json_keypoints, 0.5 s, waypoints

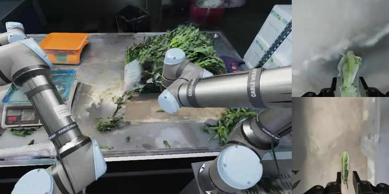R 366 -163 62, 0 0 -100, -100 9 0, 22. L 711 668 21, -32 19 -93, -51 -86 0, 37. Camera -113 5 725, 63 -8 -77, -12 -99 1
{"right": {"points": [365.5, -163.3, 182.0, 386.8, -164.7, 62.0, 344.9, -160.8, 61.9]}, "left": {"points": [749.8, 645.0, 132.6, 696.3, 643.6, 21.4, 725.6, 692.8, 21.4]}}

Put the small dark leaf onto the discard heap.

{"right": {"points": [366.8, -170.6, 139.3, 387.4, -172.5, 19.2, 345.3, -167.7, 19.3]}, "left": {"points": [754.0, 642.8, 187.4, 701.1, 642.9, 76.4, 728.3, 688.5, 76.2]}}
